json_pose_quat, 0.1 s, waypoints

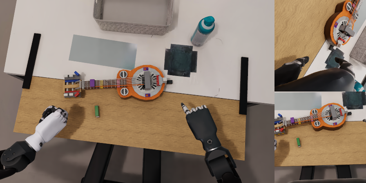R 425 -197 159, 40 32 -86, 67 54 51, 57, tips -17 84 170, -16 161 178, -33 104 137, -39 104 115, -53 104 115. L 362 282 156, 52 40 -76, 42 -89 -18, 26, tips 42 108 147, 41 162 145, 50 116 106, 63 116 91, 86 113 82. Camera 297 -33 1038, 20 3 -98, 14 -99 0
{"right": {"position": [0.425, -0.197, 0.159], "rotation": [0.113, 0.417, 0.870, 0.238], "gripper": 0.057, "thumb": [-0.017, 0.084, 0.170], "index": [-0.016, 0.161, 0.178], "middle": [-0.033, 0.104, 0.137], "ring": [-0.039, 0.104, 0.115], "little": [-0.053, 0.104, 0.115]}, "left": {"position": [0.362, 0.282, 0.156], "rotation": [0.156, -0.920, -0.178, -0.313], "gripper": 0.026, "thumb": [0.042, 0.108, 0.147], "index": [0.041, 0.162, 0.145], "middle": [0.050, 0.116, 0.106], "ring": [0.063, 0.116, 0.091], "little": [0.086, 0.113, 0.082]}}

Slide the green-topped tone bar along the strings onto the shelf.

{"done": true}
